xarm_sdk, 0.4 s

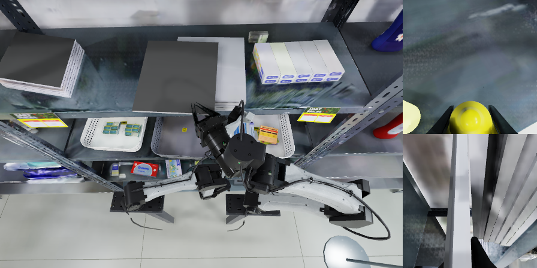R 173 -16 809, 85 52 7, 6 3 -100, 7. L 229 -132 40, 74 -30 -60, -38 -93 -1, 27. Camera -125 -44 1241, 46 3 -89, 3 -100 -2
right.set_servo_cartesian([173.4, -16.4, 808.8, -86.2, -0.5, -58.5])
right.set_gripper_position(57)
left.set_servo_cartesian([228.7, -131.6, 40.0, -179.1, -53.3, -22.8])
left.set_gripper_position(230)

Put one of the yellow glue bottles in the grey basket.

right.set_servo_cartesian([114.9, -24.9, 845.5, -79.0, -4.6, -47.7])
right.set_gripper_position(0)
left.set_servo_cartesian([228.8, -131.7, 40.1, -179.1, -53.3, -22.8])
left.set_gripper_position(0)
